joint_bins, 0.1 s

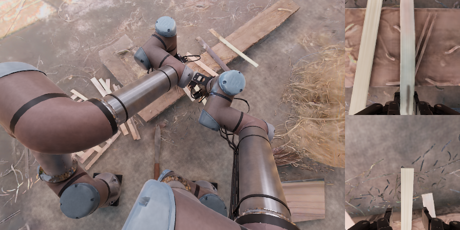R joints 68 -87 132 -147 -74 -51, 493 -205 95, 29 18 -94, -52 85 0, 49. L joints 55 -56 90 -123 -90 -73, 621 -38 54, 0 0 -100, -64 77 -1, 22. Camera 178 -109 837, 24 5 -97, 7 -100 -4

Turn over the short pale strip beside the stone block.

127 127 129 128 128 127 143 128 128 128 128 128 128 121
